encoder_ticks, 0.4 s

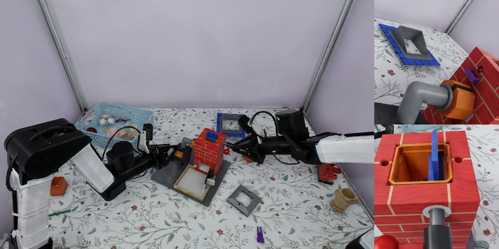R joints 25 89 45 10 -33 -17, 331 -140 150, 40 79 -47, 88 -47 -4, 18. L joints -38 116 35 76 12 -32, 351 85 125, 65 -76 -6, -63 -57 53, 49. Camera -184 17 678, 77 1 -64, 1 -100 -1
2334,3064,2562,2158,1674,1856,18,1618,3364,2446,2917,2184,1687,49

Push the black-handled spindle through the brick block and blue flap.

2345,3085,2585,2161,1680,1861,5,1617,3361,2447,2916,2183,1688,50
